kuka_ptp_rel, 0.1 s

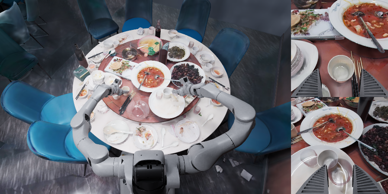R joints 58 -63 -144 -104 105 -29 -3, 640 -248 262, 55 29 -78, 46 -89 -1, 60. L joints 8 45 66 -73 -67 50 -4, 738 195 140, 55 -28 -79, -47 -88 -1, 94. Camera -164 17 1430, 54 -1 -84, -3 -100 0

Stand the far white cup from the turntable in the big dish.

R: PTP_REL {A1 -2.41, A2 0.53, A3 -0.10, A4 0.57, A5 -0.64, A6 2.25, A7 -0.23}
R: GRIP(54.4)
L: PTP_REL {A1 -0.20, A2 -2.08, A3 0.88, A4 3.40, A5 1.27, A6 -1.47, A7 -1.26}
L: GRIP(94.5)
